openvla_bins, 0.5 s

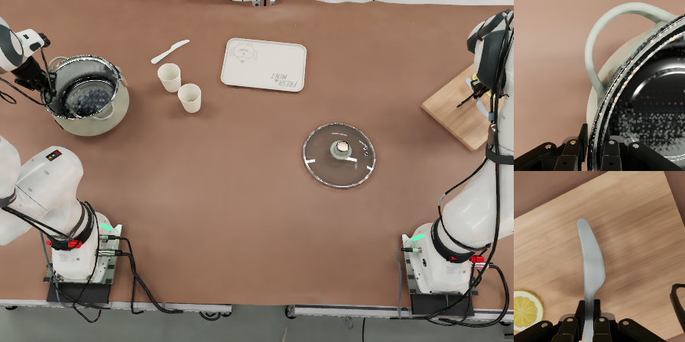R 767 -267 1356, -1 39 92, -97 23 -11, 13. L -677 -257 1281, 9 39 92, 100 -2 -9, 19. Camera 1180, 2 -41 -91

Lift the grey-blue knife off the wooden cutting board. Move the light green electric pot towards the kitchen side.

83 104 107 129 100 66 0 151 105 85 128 130 135 0
